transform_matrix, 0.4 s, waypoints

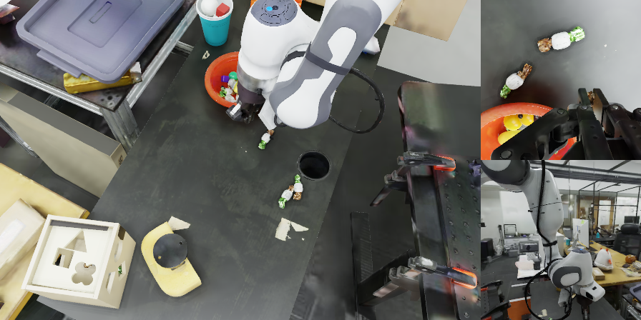R 510 -262 85, 10 -6 -99, 69 72 2, 10. Camera 503 243 868, 2 -45 -89, -100 -7 1
matrix: -0.715 0.692 0.097 0.510 0.690 0.721 -0.064 -0.262 -0.114 0.021 -0.993 0.085; gripper: 0.010

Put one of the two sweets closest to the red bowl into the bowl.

matrix: -0.386 0.922 0.026 0.551 0.920 0.387 -0.061 -0.342 -0.066 0.000 -0.998 0.092; gripper: 0.000
